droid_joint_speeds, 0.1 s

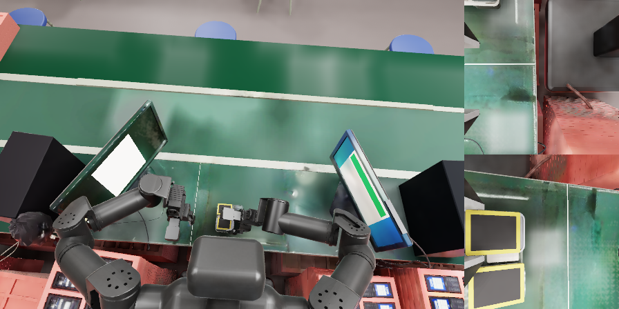R joints -53 -38 95 -109 -36 43 16, 305 0 67, 0 50 -87, 100 0 0, 50. L joints -48 54 -76 -105 -30 -40 -78, 287 199 132, -17 0 -99, 0 100 0, 66. Camera 57 -6 1314, 42 2 -91, 8 -100 2

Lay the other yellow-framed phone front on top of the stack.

[-0.02, 0.00, -0.01, -0.01, 0.01, 0.01, 0.00, 0.39, 0.00, 0.00, 0.00, 0.00, 0.00, 0.00, 0.00, 0.37]
